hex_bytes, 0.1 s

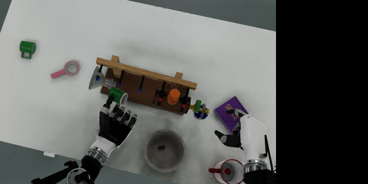R 235 894 132, -75 46 47, 50 -6 86, 56, tips -57 125 164, -63 198 180, -59 123 127, -78 125 114, -99 131 105. L -62 870 202, 8 -40 91, 42 84 33, 35, tips 5 115 197, 6 183 201, 20 129 150, 41 136 144, 62 141 138. Camera 1002, 0 97 24, 100 0 0

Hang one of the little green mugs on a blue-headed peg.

7FC7FA80480080080015780080080080080080080080080080080080080080080080780381B80380C803FFF800800800800800800800800800800800800800800800
